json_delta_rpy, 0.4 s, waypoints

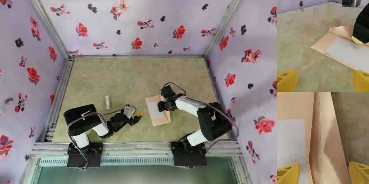R 264 -193 29, 31 5 -95, 21 -98 1, 59. L 218 6 78, 70 -66 -27, -69 -73 0, 66. Camera -175 -1 960, 51 -1 -86, -1 -100 0

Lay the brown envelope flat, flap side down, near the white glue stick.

{"right": {"position": {"x": 0.3, "y": 0.5, "z": 1.9}, "rotation": {"roll": 0.4, "pitch": -0.3, "yaw": 0.2}}, "left": {"position": {"x": 0.2, "y": -0.1, "z": 0.2}}}
